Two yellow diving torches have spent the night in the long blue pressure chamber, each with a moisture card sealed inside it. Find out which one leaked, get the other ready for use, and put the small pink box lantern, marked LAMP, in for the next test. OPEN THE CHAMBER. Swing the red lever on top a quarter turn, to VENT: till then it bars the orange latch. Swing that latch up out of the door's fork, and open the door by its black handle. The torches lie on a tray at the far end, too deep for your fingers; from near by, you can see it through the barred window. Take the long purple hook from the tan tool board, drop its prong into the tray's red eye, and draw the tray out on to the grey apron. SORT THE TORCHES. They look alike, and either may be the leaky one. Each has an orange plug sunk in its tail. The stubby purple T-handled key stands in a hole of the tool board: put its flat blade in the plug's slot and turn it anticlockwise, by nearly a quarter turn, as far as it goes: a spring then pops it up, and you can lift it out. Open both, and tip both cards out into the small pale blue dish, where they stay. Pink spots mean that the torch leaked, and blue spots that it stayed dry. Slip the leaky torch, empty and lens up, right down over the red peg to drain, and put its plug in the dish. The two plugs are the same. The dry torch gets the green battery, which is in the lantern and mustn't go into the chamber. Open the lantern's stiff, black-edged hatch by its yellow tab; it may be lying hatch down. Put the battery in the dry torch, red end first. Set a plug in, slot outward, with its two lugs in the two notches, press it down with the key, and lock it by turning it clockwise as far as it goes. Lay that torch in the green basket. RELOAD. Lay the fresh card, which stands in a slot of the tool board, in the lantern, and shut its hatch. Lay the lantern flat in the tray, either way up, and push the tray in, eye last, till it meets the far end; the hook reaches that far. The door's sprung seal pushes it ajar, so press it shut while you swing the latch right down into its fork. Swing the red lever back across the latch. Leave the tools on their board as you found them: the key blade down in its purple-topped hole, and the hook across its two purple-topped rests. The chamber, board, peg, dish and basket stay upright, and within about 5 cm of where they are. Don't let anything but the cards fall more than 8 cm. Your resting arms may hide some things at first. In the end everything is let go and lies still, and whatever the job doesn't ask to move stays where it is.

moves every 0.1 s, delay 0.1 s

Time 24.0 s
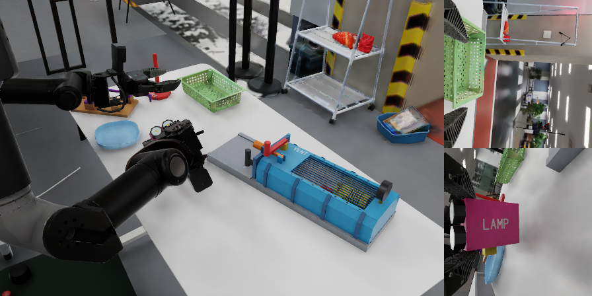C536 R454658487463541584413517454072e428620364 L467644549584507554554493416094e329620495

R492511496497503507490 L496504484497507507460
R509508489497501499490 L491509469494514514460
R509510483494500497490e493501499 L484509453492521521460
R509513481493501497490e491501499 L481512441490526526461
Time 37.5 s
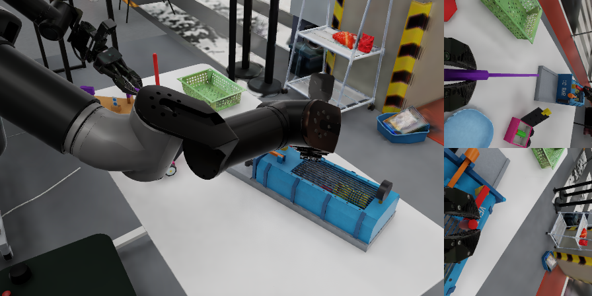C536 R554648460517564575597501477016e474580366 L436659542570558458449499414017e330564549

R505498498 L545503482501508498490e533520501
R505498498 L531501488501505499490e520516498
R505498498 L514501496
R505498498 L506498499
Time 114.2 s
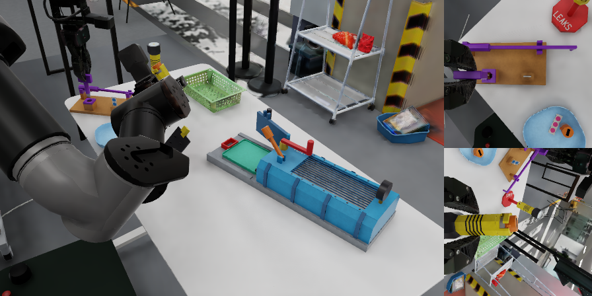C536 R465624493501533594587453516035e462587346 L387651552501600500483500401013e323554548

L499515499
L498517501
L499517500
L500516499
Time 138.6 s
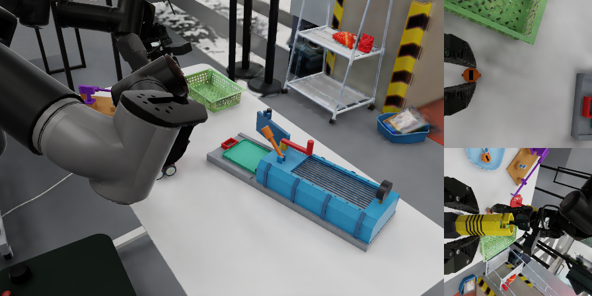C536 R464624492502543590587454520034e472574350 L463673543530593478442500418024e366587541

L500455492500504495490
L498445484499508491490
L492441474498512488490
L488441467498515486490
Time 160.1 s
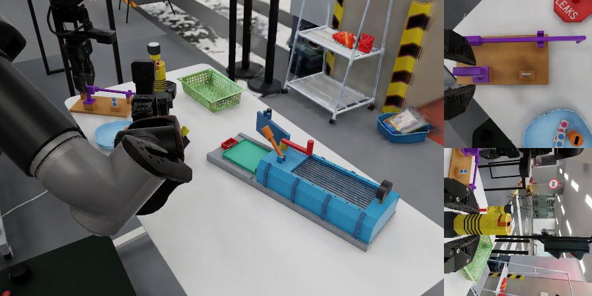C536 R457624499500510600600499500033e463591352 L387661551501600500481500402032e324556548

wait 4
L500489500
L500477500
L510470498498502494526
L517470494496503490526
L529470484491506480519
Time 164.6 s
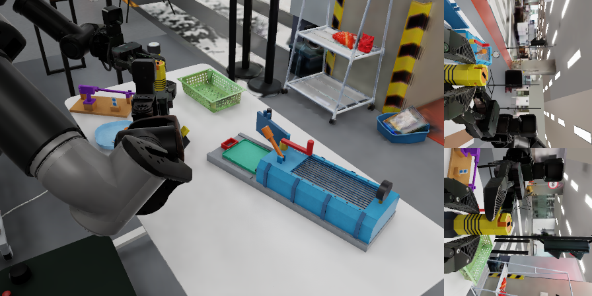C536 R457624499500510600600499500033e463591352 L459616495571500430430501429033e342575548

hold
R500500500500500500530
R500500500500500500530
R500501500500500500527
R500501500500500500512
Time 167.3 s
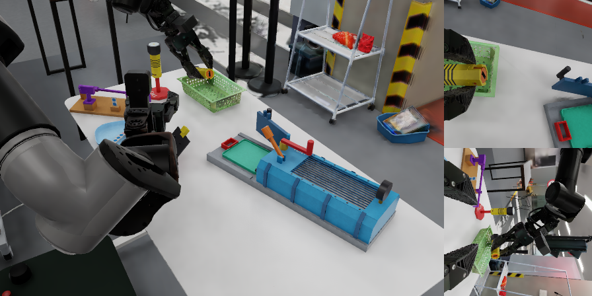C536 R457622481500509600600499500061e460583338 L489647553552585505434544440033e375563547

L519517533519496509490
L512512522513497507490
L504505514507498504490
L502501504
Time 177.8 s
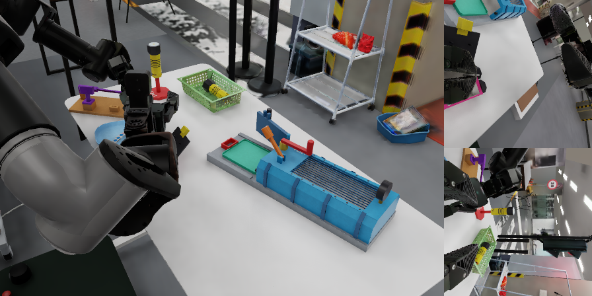C536 R457622481500509600600499500061e460583338 L452659479541539417410531470002e354594539

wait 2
L499512500500499500499
L499524500500498500499
L497528499
L497524499
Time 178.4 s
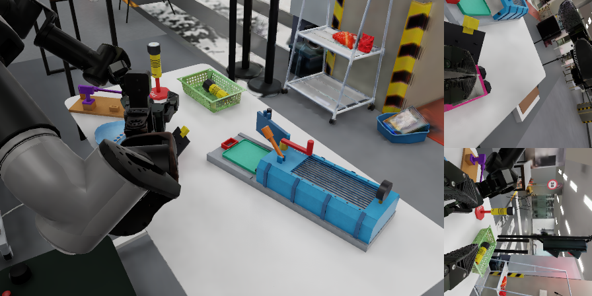C536 R457622481500509600600499500061e460583338 L453665480543538418411532468002e356596537

L498514499500499500515
L497507499500500501515
L497503499500500501512
L498502499500500500505
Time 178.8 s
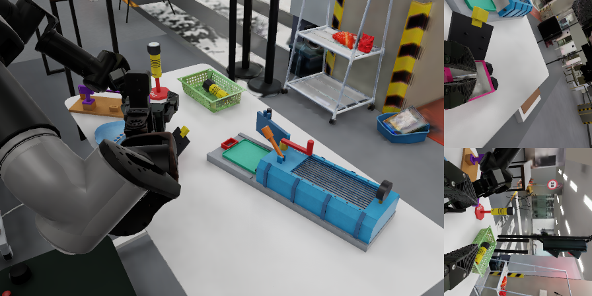C536 R457622481500509600600499500061e460583338 L453668480543538418411532468014e357598535

L498502499
L498502500
L498502499
hold
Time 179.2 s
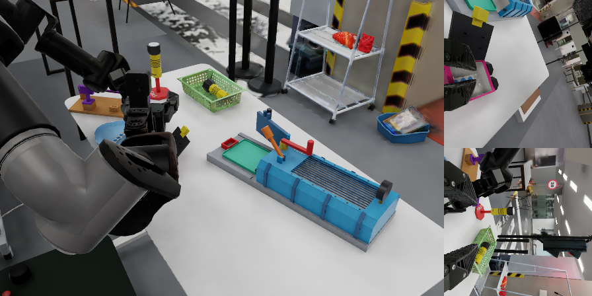C536 R457622481500509600600499500061e460583338 L452668480543538418411532468015e357598535

hold
hold
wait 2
R505507500491497498489 L497492506
R509514499483493496489 L493484513
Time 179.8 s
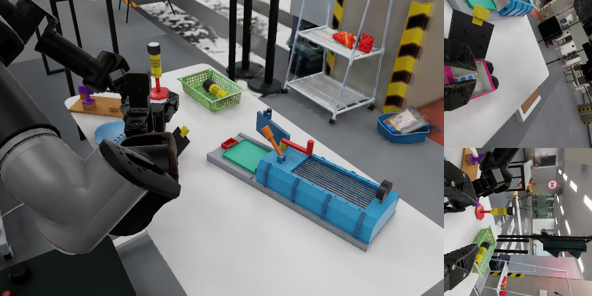C536 R457626481498516599600500502059e462580339 L452668479543538418411532468015e355597536

R518512501476489492491 L493486515501497506540
R523518501469486490500 L496490513502494512540
R527513504469485489500 L496494506502493517540
R527513505469485490500 L496499504503491521540
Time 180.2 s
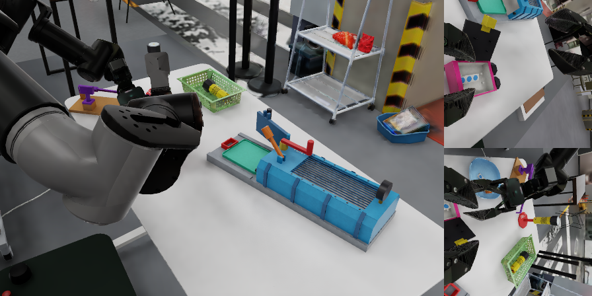C536 R463637479483558580597495524051e470572348 L449665485543547423410517461055e350591541

R528516504468485490500 L496498502502493518539
R527517505468486490500 L498496501501495512528
R521513505477490492500e513486562 L500498501501498506515
R515508504485494494500e505491542 L501498500501500501505
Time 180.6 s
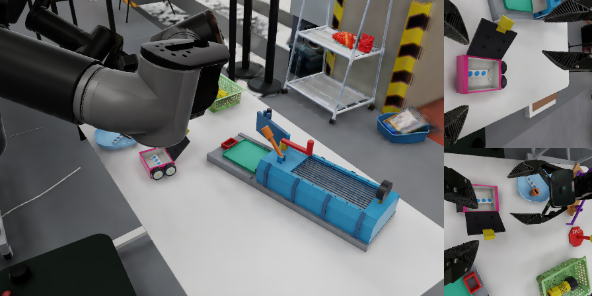C536 R472644480480588543590499544051e480565371 L448665486538557427411500453094e349586544

R507505500493498498500 L501503499
R503500503 L502507498
R503501500 L503513495
L504518493
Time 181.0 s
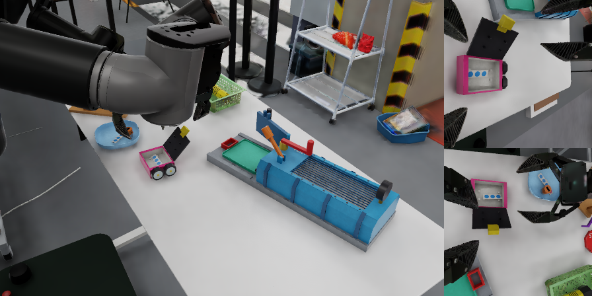C536 R474646480481591538589500546051e481564378 L449668485538557428411501454094e350588543

L503520492
L503519493
L502516494
L502512495
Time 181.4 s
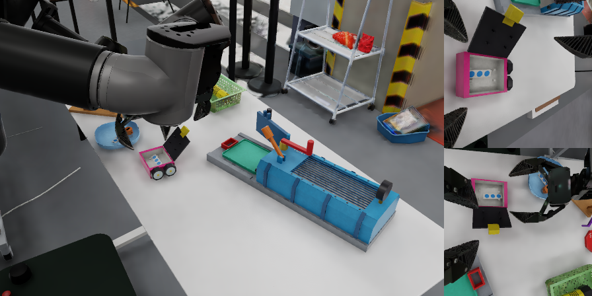C536 R474646480481591538589500546051e481564378 L450675482538557427411501454094e353591540

L501506498500500500460
L501502500500500500460
L501500500500500500460
L501500499499500500460
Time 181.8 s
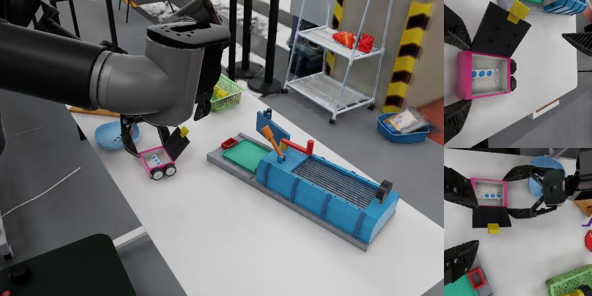C536 R474646480481591538589500546051e481564378 L450677482538557428411500454072e354593539

L501500499499500500460
L500500500500500500460
L500500500500500500460
hold
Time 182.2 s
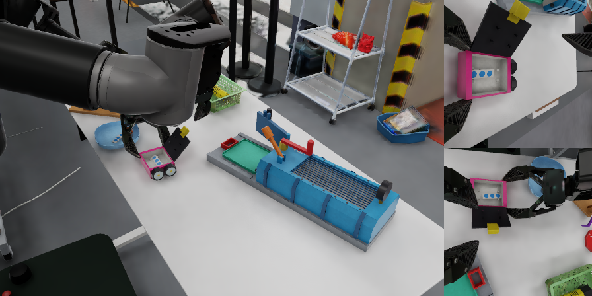C536 R474646480481591538589500546051e481564379 L450677482538557427411500454072e354593539

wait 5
R497507509
R493515517
R492525514
R496531508
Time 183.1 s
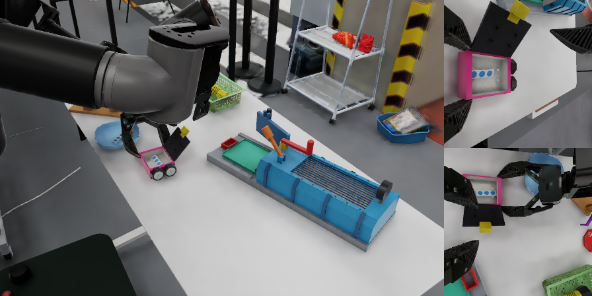C536 R472650485481590538589499546051e480567383 L450677482538557427411500454072e354593539

R497527501
R495521498
R488510494
R481502489
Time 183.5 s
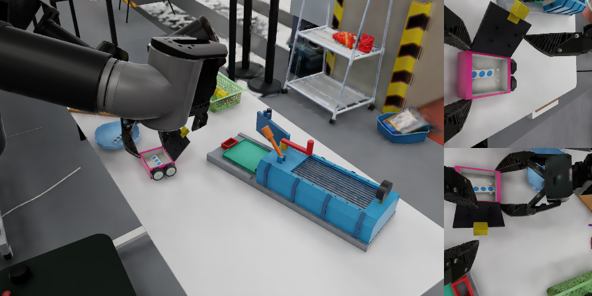C536 R471658485481591538589499546051e479570384 L450677482538557427411500454072e354593539

R471495486
R463494482
R458497480499498502500
R461497482
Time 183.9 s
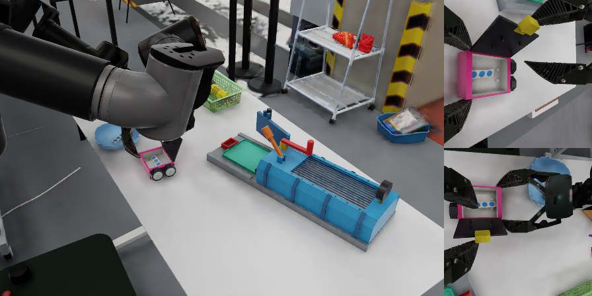C536 R460657478482591538589498545051e478573379 L450677481538557427411500454072e354593539

R463504484e493519489
R464511484e491523489
R467522485
R472529486
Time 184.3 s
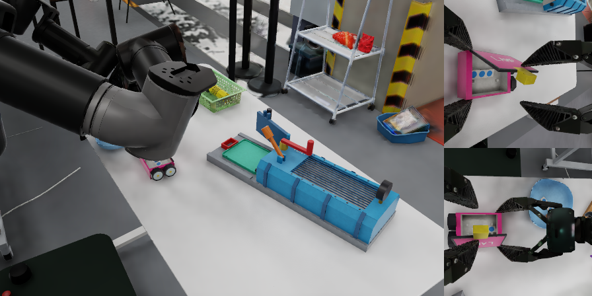C536 R448660473482591538589498546051e476579376 L450677481538557427411500454072e354593539

R481528489
R488524491
R495518496
R498515497
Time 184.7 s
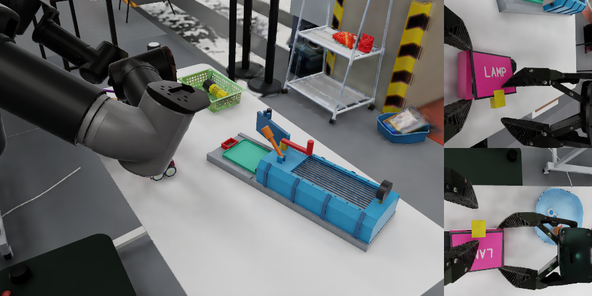C536 R443670471481591538589499547051e473584374 L450677481538557427411500454072e354593539

R499508498
R499503498
R502492499
R505482500
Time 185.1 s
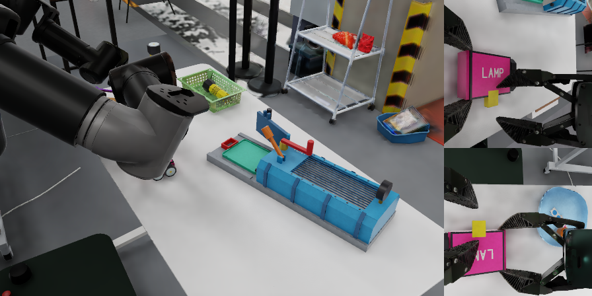C536 R443671470481591537589500546051e473583374 L450677481538557427411500454072e354593539

R510476499
R514477495
R522478481
R529478471
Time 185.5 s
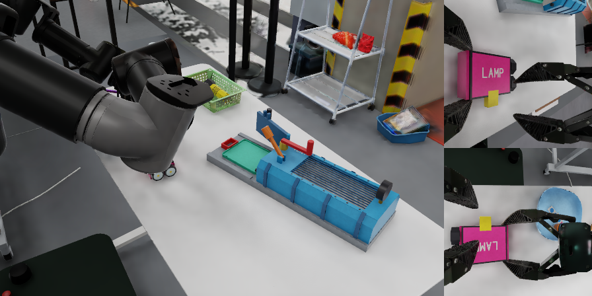C536 R448662467480591537588500547051e475577368 L450677481538557427411500454072e354593539

R536478464
R536477461
R528482469e493483464
R519488480e493491477
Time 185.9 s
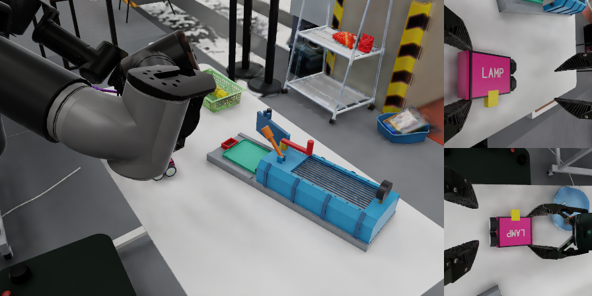C536 R461654454481591537589500546051e475569355 L450677481538557427411500454072e354593539

R505494492
R502498497
hold
hold
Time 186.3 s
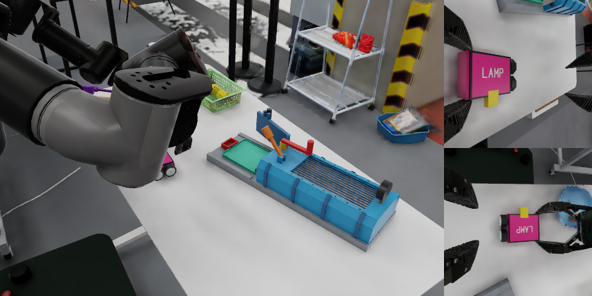C536 R464652450481591537589500546051e474567350 L450677481538557427411500454072e353592540

hold
L500487500
L500475500
L505465499
L511462498499499498490
L525467499499497498490
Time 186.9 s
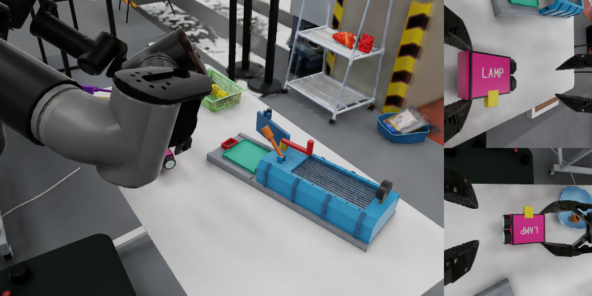C536 R464652450481591537589500546051e474567350 L451667482538558428412499452072e353589542

L537473501500496498490
L553479500499494498490
L563484502499492498490
L567487502499491498490
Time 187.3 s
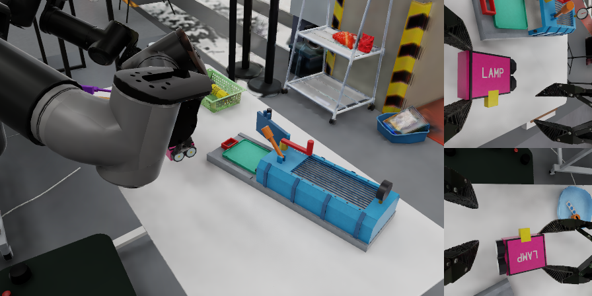C536 R464652450481591537589500546051e474567350 L466662484544558432416499445072e360589541

L567486502499491498490
L566486503500491498490
L566485503500491498490e543507475
L563485502499491498490e543505473
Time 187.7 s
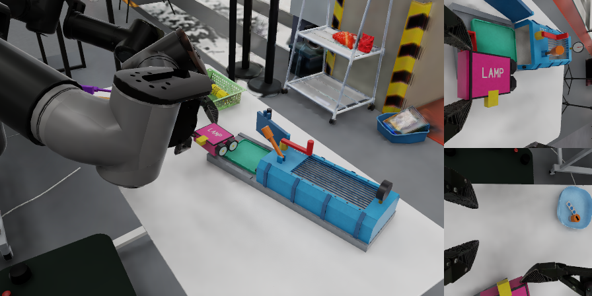C536 R464652450481591537589500546051e474567350 L496659486554559440426500433072e379592533

L560485501498492499490
L542494502499495499490
L528499501499497498490
L512509499
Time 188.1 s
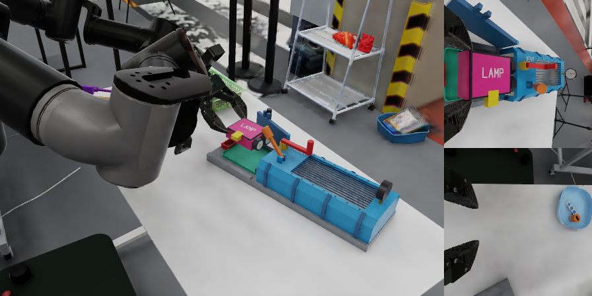C536 R464652450481591537589500546051e474567350 L512658487560558444432500427072e392592524

L505511497
L502506496
L500502496
L501496495
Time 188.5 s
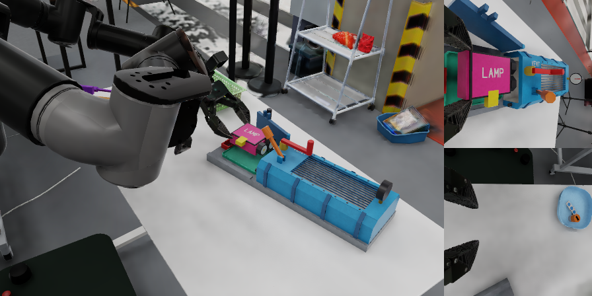C536 R464652450481591537589500546051e474567350 L514662488560558445433500426072e394593521

L501496495
L501496495
L501496496
L501497496
L501498497
L500499498
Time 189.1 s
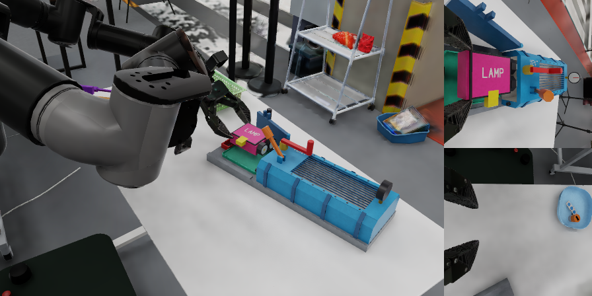C536 R464652450481591537589500546051e474567350 L515661487560557444432500426072e395593520

hold
hold
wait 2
L500508502
L499516503
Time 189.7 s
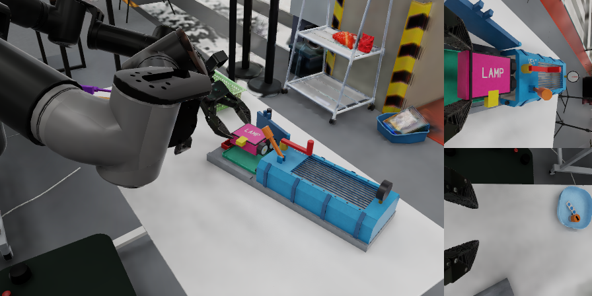C536 R464652450481591537589500546051e474567350 L515661486561557444432500427072e395594520

L498520502
L498517500
L500513500
L500512499
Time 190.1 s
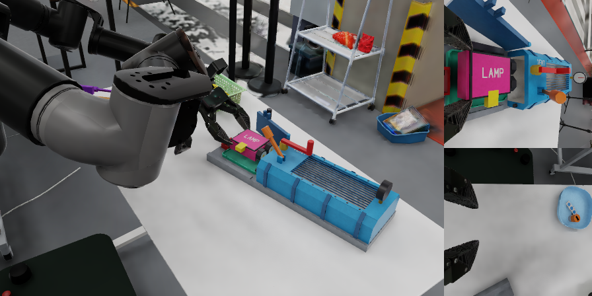C536 R464652450481591537589500546051e474567350 L514667488561557444432500426072e396595517

L500507499500500501517
L499503499500501501517
L500501500500501500515
L500502501500500500508
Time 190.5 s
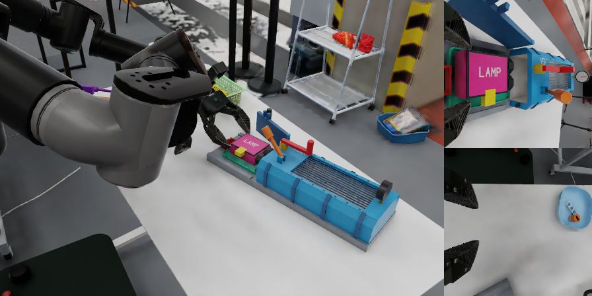C536 R464652450481591537589500546051e474567350 L514669487560556443432500427087e398595515

L499502501
hold
hold
L499502501
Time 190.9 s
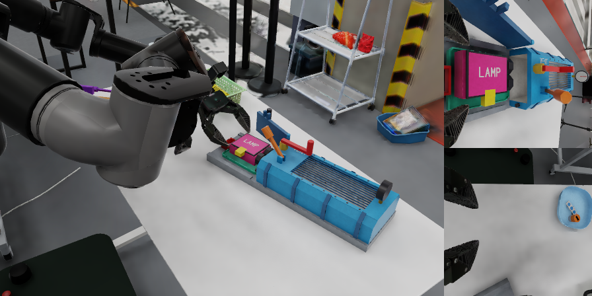C536 R464652450481591537589500546051e474567350 L514669487560556443432499427089e397595516

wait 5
L494488506
L488477512
L479472519500499500460
L473472519500498499460
L458481526500496499460
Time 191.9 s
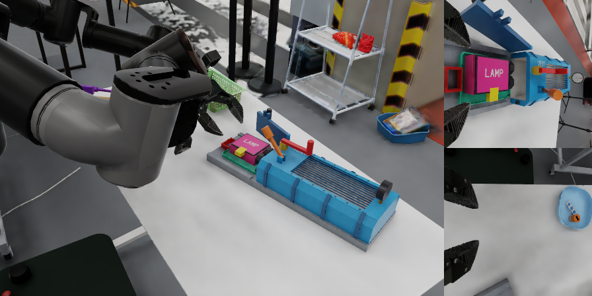C536 R464652450481591537589500546051e474567350 L508662493561557445433499426075e387594526

L447489530500494500469
L440496533500493501483
L441495531500493500491
L441495532500493500500
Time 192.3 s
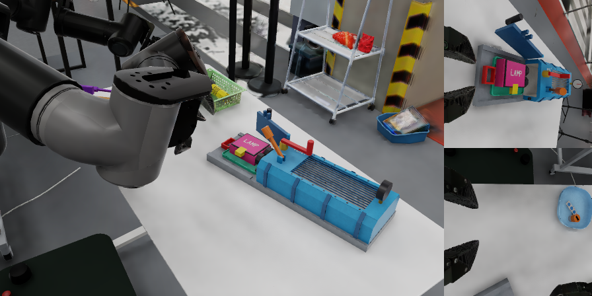C536 R464652450481591537589500546051e474567350 L484657508567557452442499419035e360589540

L441495532500494500500
L441495533500493500500e441477508
L441496533500493500500e445473505
L441497533500493500500
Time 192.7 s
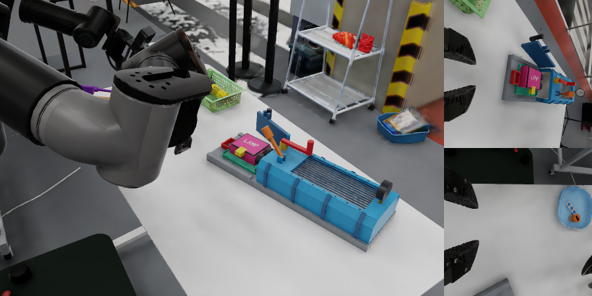C536 R464652450481591537589500546051e474567350 L460655522572556459450500413035e337579545

L440498534500492501500
L440498534500493501500
L439498533500493501500
L438500533500492502500
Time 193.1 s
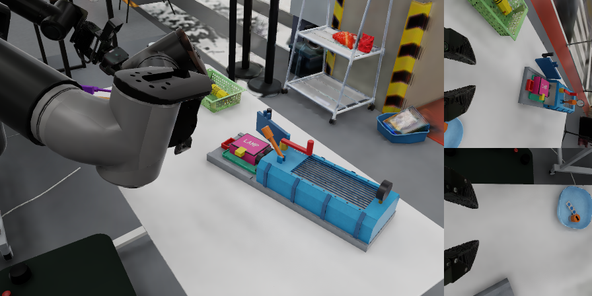C536 R464652450481591537589500546051e474567350 L437652537576555467460500408035e322563546

L438501532500493502500
L438501533500493502500
L437502534500492502500
L438501534500492502500
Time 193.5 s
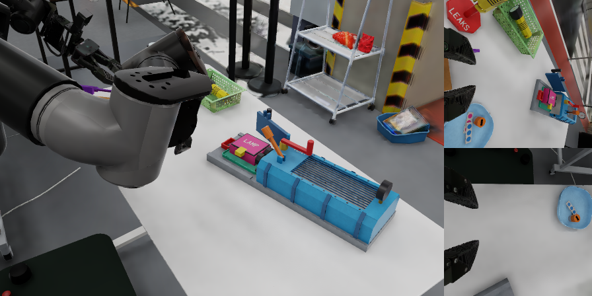C536 R464652450481591537589500546051e474567350 L414650551580555476470500404035e316549545

L437501534500493502500
L442503532500493502500
L445507530500493502500
L462515519500496502500
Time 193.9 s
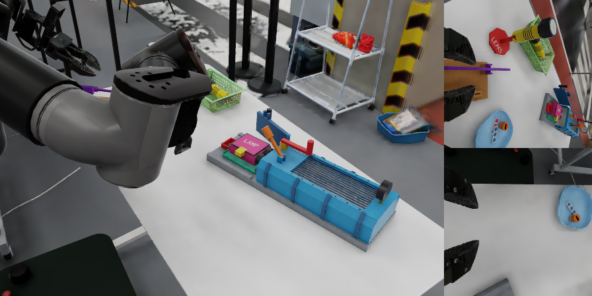C536 R464652450481591537589500546051e474567350 L391650565581556484480500402035e314545543

L476524511500498502500
L492525503
L496525501
L500514499
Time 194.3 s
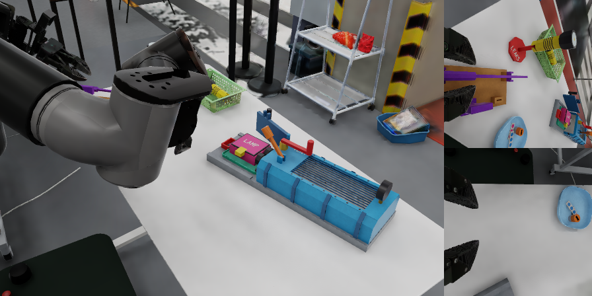C536 R464652450481591537589500546051e474567350 L385659568581557485482500402035e314551544

L499505498
hold
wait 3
L500504499
L500508499
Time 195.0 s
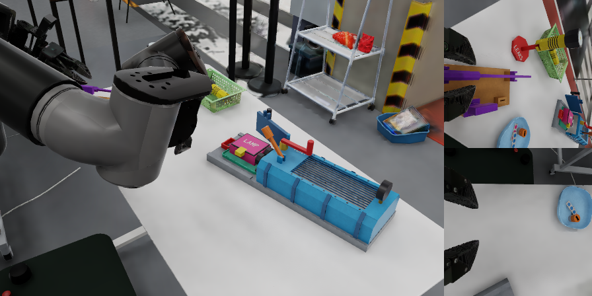C536 R464652450481591537589500546051e474567350 L385661568581557485482500402035e314554544

L501514498
L500518499500501500500
L500516499
L500512500
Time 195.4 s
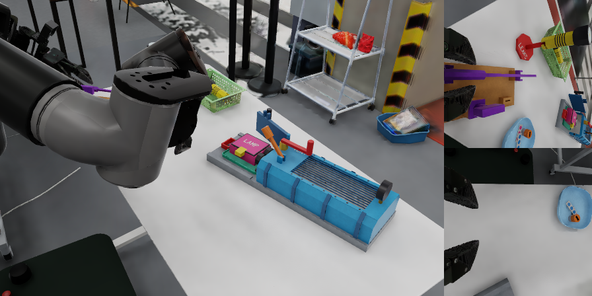C536 R464652450481591537589500546051e474567350 L385666568580557485481500402035e315559543

L500506499500501500466
L500502499500501500466
L501500500500500500476
L501500499500500499484
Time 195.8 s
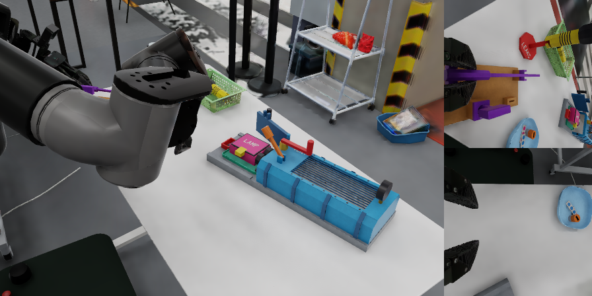C536 R464652450481591537589500546051e474567350 L385668568580558484481500402017e315561543

L501500499500500499484
L500501500500500500484
hold
hold
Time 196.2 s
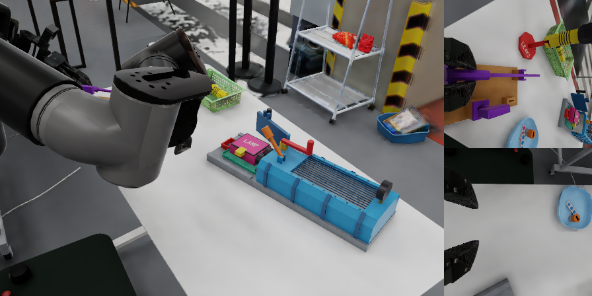C536 R464652450481591537589500546051e474567350 L385668568581557484481500402017e315559543

L500486500
L500472500
L502462500
L504460500
L513467497500502499490
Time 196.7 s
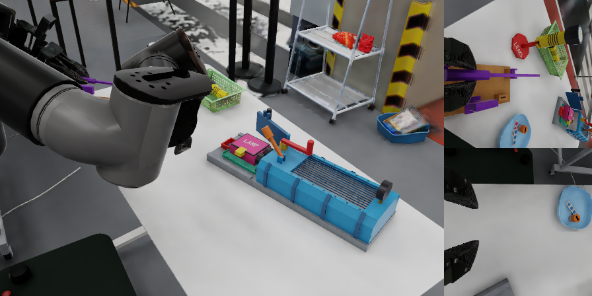C536 R464652450481591537589500546051e474567350 L385656567580558484480499402017e314550544

L521477493501504499490
L539489483501507499490
L553498478500508499490
L563500473500510497490
